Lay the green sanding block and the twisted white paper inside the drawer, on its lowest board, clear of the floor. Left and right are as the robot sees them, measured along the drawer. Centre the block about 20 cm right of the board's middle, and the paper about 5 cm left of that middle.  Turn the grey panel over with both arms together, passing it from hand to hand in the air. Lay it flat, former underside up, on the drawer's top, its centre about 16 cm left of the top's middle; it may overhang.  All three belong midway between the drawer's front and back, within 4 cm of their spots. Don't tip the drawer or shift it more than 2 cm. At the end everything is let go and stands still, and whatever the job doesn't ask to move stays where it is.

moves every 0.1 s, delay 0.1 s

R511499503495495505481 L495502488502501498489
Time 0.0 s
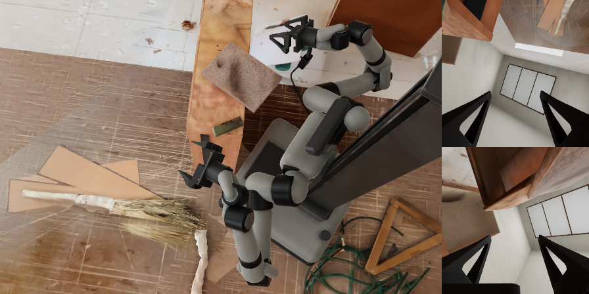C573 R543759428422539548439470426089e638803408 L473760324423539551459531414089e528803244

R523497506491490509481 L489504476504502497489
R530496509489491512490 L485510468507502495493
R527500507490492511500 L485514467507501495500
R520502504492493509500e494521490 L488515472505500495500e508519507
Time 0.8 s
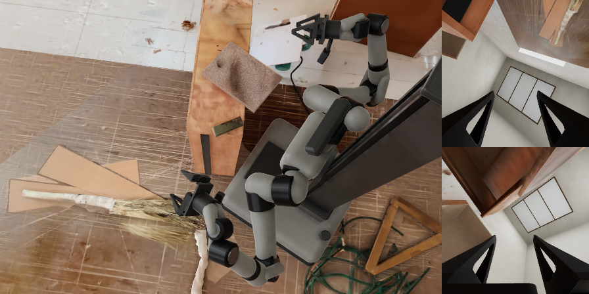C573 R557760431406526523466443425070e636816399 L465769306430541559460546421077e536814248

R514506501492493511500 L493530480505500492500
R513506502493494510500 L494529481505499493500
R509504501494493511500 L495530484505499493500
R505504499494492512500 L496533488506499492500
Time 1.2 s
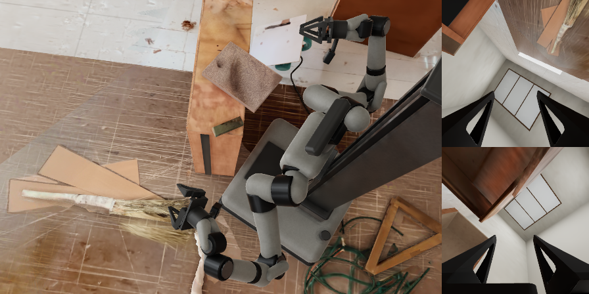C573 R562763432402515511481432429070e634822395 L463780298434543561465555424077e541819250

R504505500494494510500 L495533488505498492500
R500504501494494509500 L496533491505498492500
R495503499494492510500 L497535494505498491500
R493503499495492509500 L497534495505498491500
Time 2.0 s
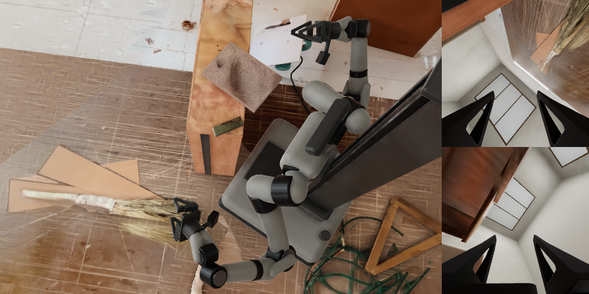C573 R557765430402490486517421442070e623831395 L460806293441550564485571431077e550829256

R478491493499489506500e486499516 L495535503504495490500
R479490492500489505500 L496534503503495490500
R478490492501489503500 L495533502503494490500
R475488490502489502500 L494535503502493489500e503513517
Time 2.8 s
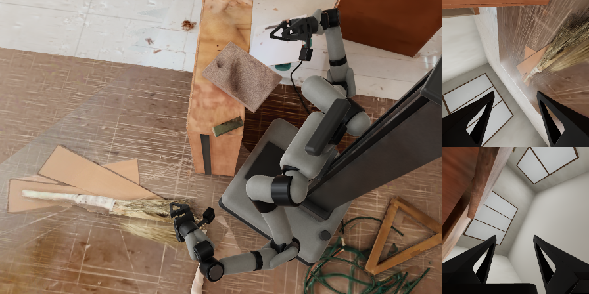C573 R540759423412481456541423451070e612828408 L456833294446560559515576437077e555836265

R471484482506488497500 L494533500499492489500
R472486481508489496500 L495533499499491489500e499511519
R472487480508490496500 L496533498498491489500e499511521
R474488477510490495500 L495532497499490489500
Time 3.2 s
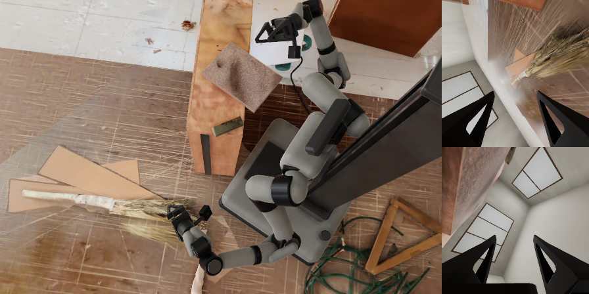C573 R528755415421489440546424453070e606820419 L454846294450569552534571438077e556839270

R474489476510491494500e492462528 L495532495498490489500
R476490475512492492500e494457527 L497534494498489488500
R476493474513492491500 L498534493498488488500
R478495472516493491500 L499533492498488488500
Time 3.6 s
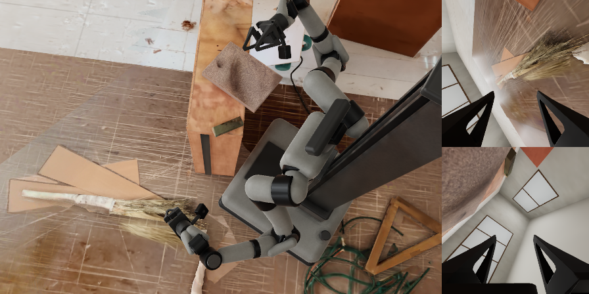C573 R518751404430505428546426450070e602806429 L453860291455578543553563443077e556842275

R480497471518495491500 L500533491498487488500
R484498471519496492500 L501531491498487488500
R487500471519496492500 L503531490498486487500e504502504
R491501472520496493500 L505529489498485488500e505501502
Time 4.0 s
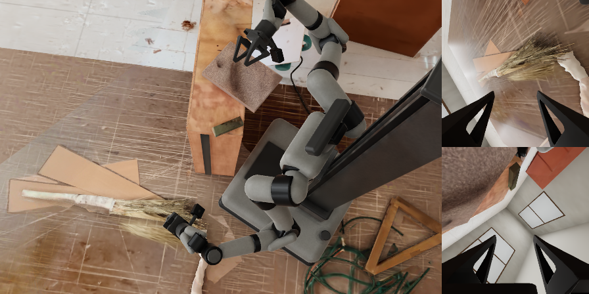C573 R511752392440530426542433439070e597788436 L453872287461586534572551453077e557843280

R494501473521497494500 L508529488497486488500
R497501474522498495500 L511527487497486488500
R500503475522498495500 L512526487498485488500
R503503475522498496500 L514524486498485489500
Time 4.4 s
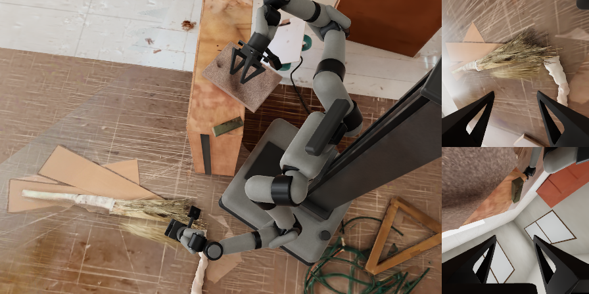C573 R509754380448554434540446426070e593770437 L456884281470593523587536467077e559844282

R505504476522498497500 L516523486498485489500e508501507
R507505477522498497500 L520522485497485489500e510500506
R508507476522497497500 L523521483496486490500
R510507477522497498500 L525518484497486491500
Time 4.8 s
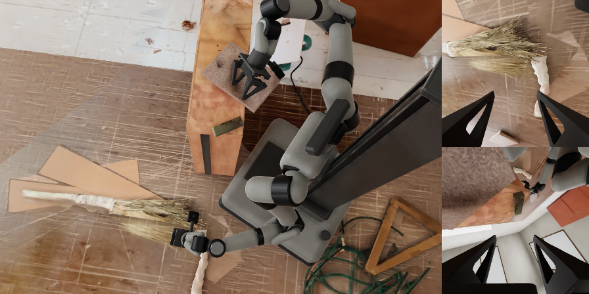C573 R511758371455574451539467414070e592753433 L463893274479597514596522486077e562845286

R512507477521497497500 L525516486497487491500
R508503486513498499500 L516509493498492494500
R506503488511499499500 L513507494498494495500
R506507490511500498500 L514505493498493496500
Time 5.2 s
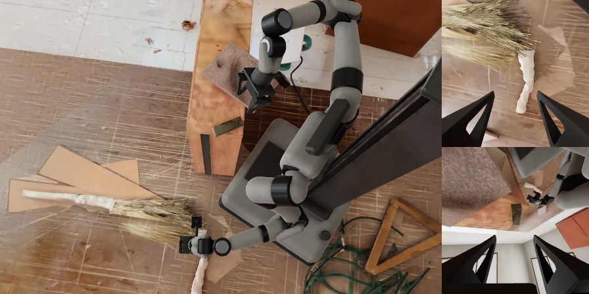C573 R515761364459586468541486410070e591740428 L471899269487599507599513500077e566845289

R507507488512499498500 L516507492498493495500
R504500492508499500500 L512505495499495496500
R502501495504500499500 L509502497499496497500
R500500498502501499500 L509502497499496497500
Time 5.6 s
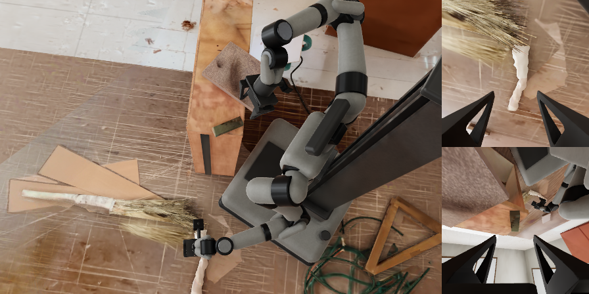C573 R517764361462590479541496409070e591735424 L475901266491600504599508508077e567845291

R500500498502500500500 L509502497499497497500
L507502497499497498500
R500500498502500500500 L507501497499497498500e499501512
R500501498 L507501497499497498500e499502514
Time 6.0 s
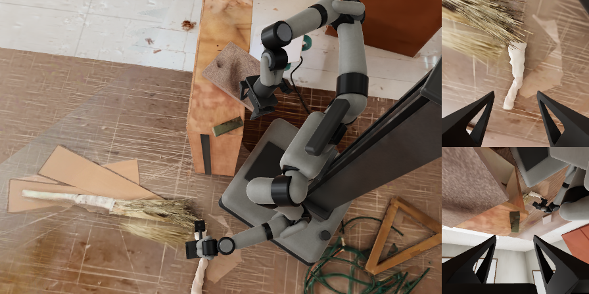C573 R517764361463591481541497409070e590734423 L479902264494600503599505512077e568845292

R501500497502500500500 L506501499499498498500
L501500502
L500499502
L499498502
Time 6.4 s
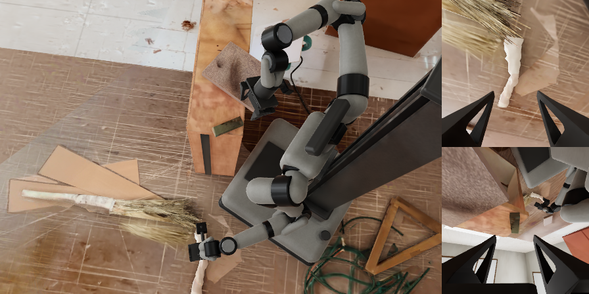C573 R518764361463591483541499409070e590733422 L481903262496600501599504515077e569845295

L499498503
L499499503
L499498503
L499499502
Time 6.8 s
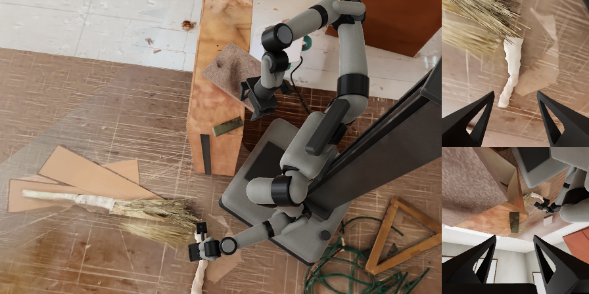C573 R518764360463591483541499409070e590733422 L481903262496600501599503515077e569845295

hold
hold
hold
hold
hold
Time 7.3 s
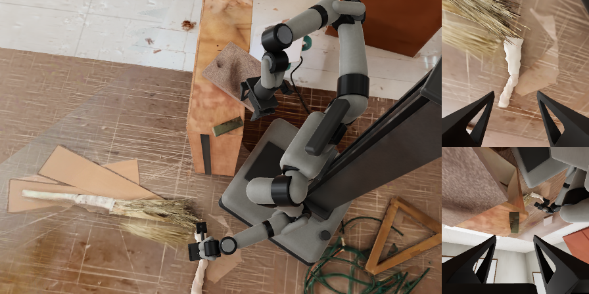C573 R518764360463591483541500409070e590733422 L481903262496600501599503515077e568845296

hold
R496509499 L498514501
R493517497 L496529503
R491523496 L495538503
R491524497 L495537500
R492523496 L494535499499499501500
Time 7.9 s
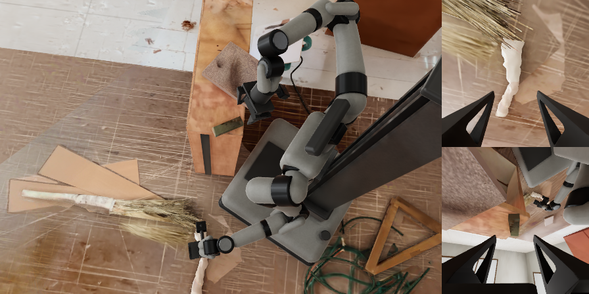C573 R515770359462591483540500408070e587736424 L480914264497600501599502514077e566846296

R493521497500499500500 L495533499e486503502
R495514498 L496521498e489502503
R495511499 L496517500
R496511498 L497517500
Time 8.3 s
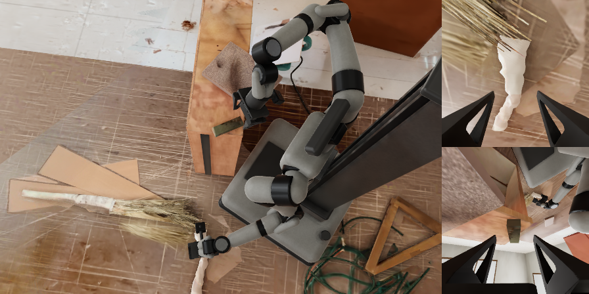C573 R512776358463591483541499409070e582741426 L479925264497600501599503515077e562847296

R497512498 L500519499
R497510499 L500514497
R497508500 L498511497
R498507499 L498510498
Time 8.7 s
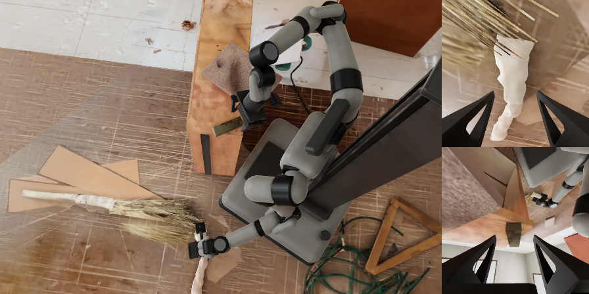C573 R511779357463591483541499409070e580743427 L479931265497600501599503515077e560847296

R498506499 L499509497
R498506500 L499508497
R498506500 L499508497
R498506500 L499507497
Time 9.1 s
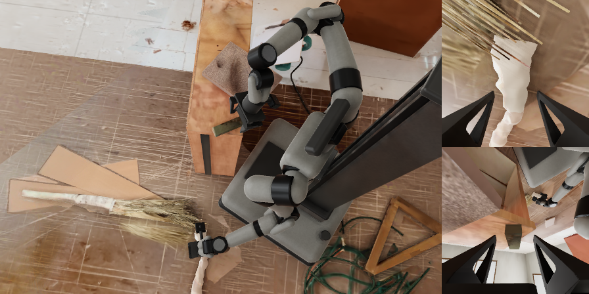C573 R510781357463591483541499409070e579744427 L478934265497600501599503515077e558847295

R499505500 L499505497
R499503500 L499502497
L499501497
L499501497
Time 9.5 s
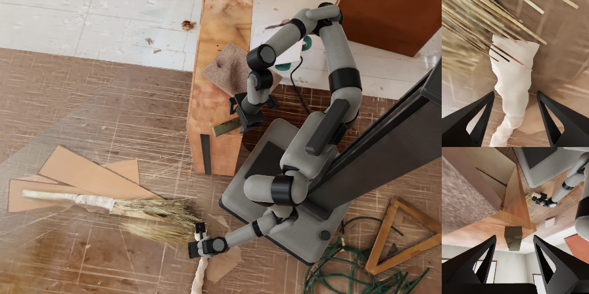C573 R510782356463591483541499409070e578745427 L478935265497600501599503514077e557847295

L499501497
L500501497
L500501497
L501501498
hold
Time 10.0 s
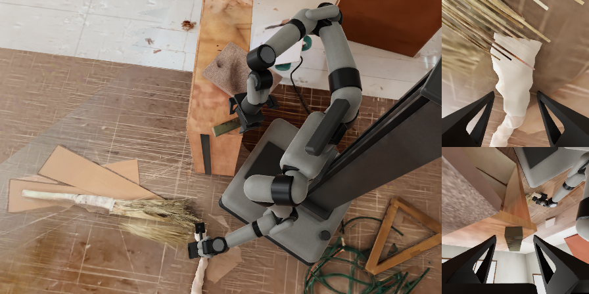C573 R509783357463591483541500409070e578745428 L478935265496600501599503515077e557847295

hold
hold
R500500500500499500460 L500500499500499500460
R500500500500499500460 L500500500500499500460
R500500500500500500460 L500500500500500500460
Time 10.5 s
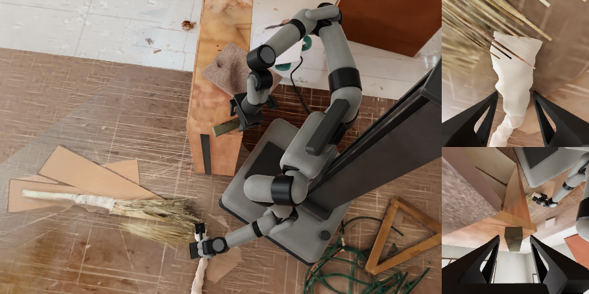C573 R509783356463591483541500409046e578745428 L478935265496600501599503515054e557847295

R500499501501500500465 L500500500500500500460
R501499501501500500473 L500500500500500500460
R501500500500500500473 L500500501501500500460
R500500500500500499473 L500500501500500500460
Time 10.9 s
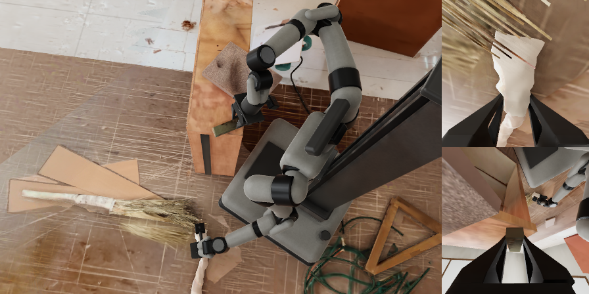C573 R509783356463591483541500409028e578746428 L478935265496600501599503515040e557847295

hold
hold
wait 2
R500490504501501500490 L505494487
R500481508501502501490 L511489474
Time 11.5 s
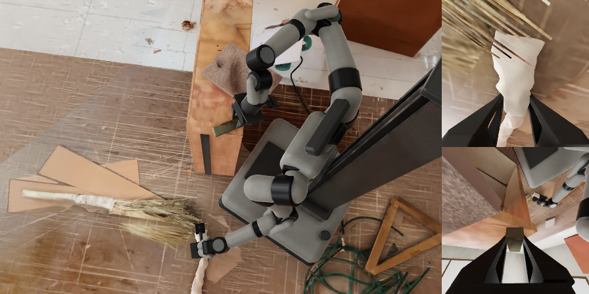C573 R510783357463591483541499409028e578745427 L478935264496600501599503516040e557847294

R499480508501502502490 L511489474
R500482516503505502490 L511482483
R502482522504507502490 L506471492
R501480526504508503490 L503464490
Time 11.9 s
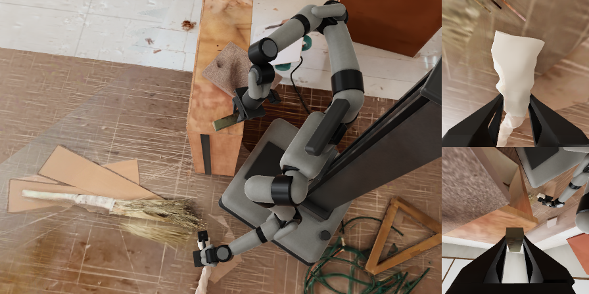C573 R510776360462592487538502408028e582740426 L481929255496600499599504516040e560846291

R503481528504509503490 L501466494501503501490
R505483530504510503490 L500467499501506501490
R506484531504510503490 L495466500501507502490e504499502
R508485533504511503490 L489470501500510505490e500499499
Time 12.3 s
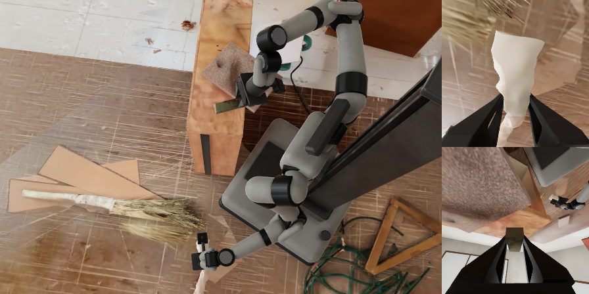C573 R512770371459591496527508404028e591735424 L480915252494600500599506511040e564845290

R510486536504512502490 L485475504500512506490
R509487531504510502490 L483480508501512506490
R511489530503510502490 L483478505500513506490
R515490531502511501490 L484476504499514506490
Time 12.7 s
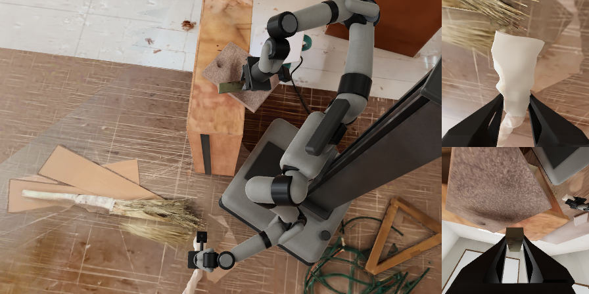C573 R515766383457590507513514402028e602732422 L475906254487599502599513497040e564845288

R515492529502511501490 L485478504499512506490
R515492528502511501490 L486478506499512506490
R518495531502512500490 L486476507499514506490
R517495528502510501490 L487477507499513506490
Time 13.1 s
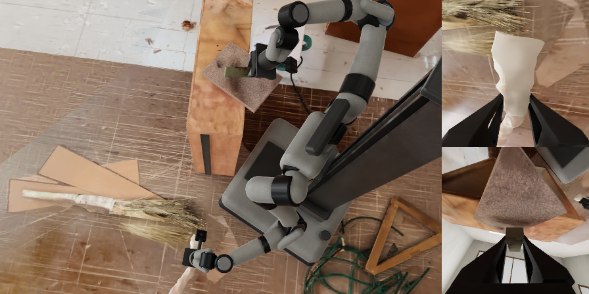C573 R521764395458590515499516401028e611731418 L469897255480598503596521480040e563844283

R518496528501511501490 L487476507499513506490e495498492
R521499529501512500490 L488475510500514506490e495498491
R520501526501511499490 L489477509500512505490
R521504525500511499490 L487475511499513505490
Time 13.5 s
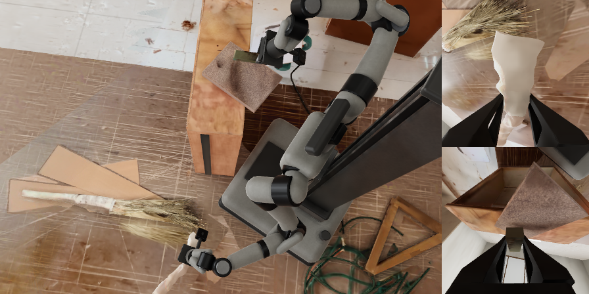C573 R528763406461589523484519403028e621731414 L465889258473596507589528464040e562842279

R523506526499512499490 L489473511498514506490
R522506524499511499490 L490475510498513506490
R521510523499511498490 L491475512498513505490
R523514523499512497490 L491473513498514505490
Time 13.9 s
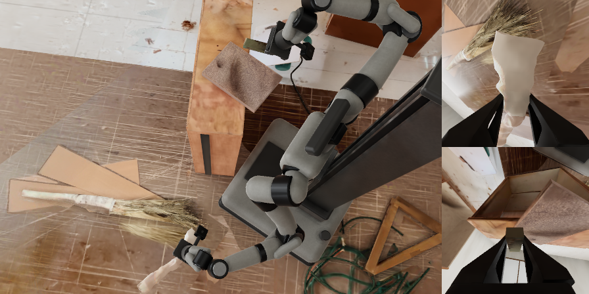C573 R536765415466590528471518406028e629731410 L460879262467594510579534449040e560841274

R521514522499511497490 L491475512498513505490
R519516521498511497490 L493476512498513505490
R519520521497512497490 L493473514498514505490
R516520519497511497490 L494475513498513505490
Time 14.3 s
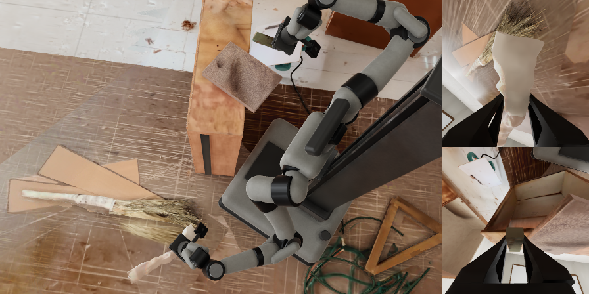C573 R544771423475592530458518411028e633732406 L456869267462591515567538436040e557839269

R514522517498509497490 L495476514497513505490
R513526518497510497490 L495473516498514505490
R512525515497509496490 L495474515498513505490e493488481
R508525514497508497490 L495475514497513505490e493487481
